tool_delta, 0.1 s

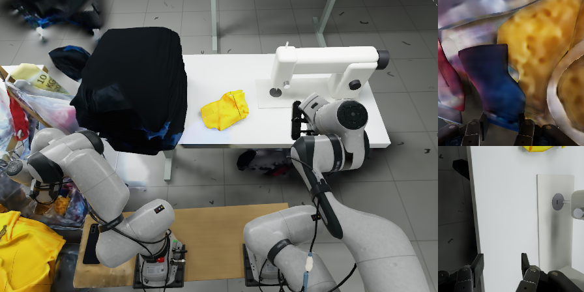R 312 780 513, 3 87 50, 5 -50 87, 53. L -884 1252 441, -15 98 9, -54 0 -84, 40. Camera 1696, -1 88 48, 100 2 0

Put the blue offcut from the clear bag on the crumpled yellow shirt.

R500500500500500500501 L500500498500500500460
